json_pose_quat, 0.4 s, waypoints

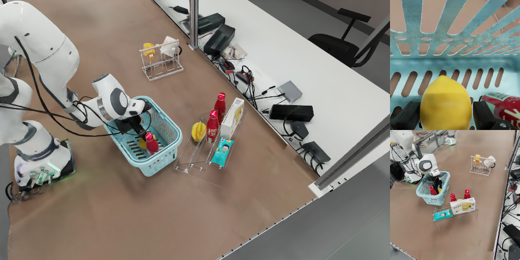R 399 -115 32, 23 -28 -93, 11 -94 31, 64. Camera 308 -719 891, 30 52 -80, 87 -50 0
{"arm": {"position": [0.399, -0.115, 0.032], "rotation": [0.149, 0.980, 0.075, 0.106], "gripper": 0.064}}

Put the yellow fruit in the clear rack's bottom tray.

{"arm": {"rotation": [0.149, 0.980, 0.075, 0.105], "gripper": 0.023}}
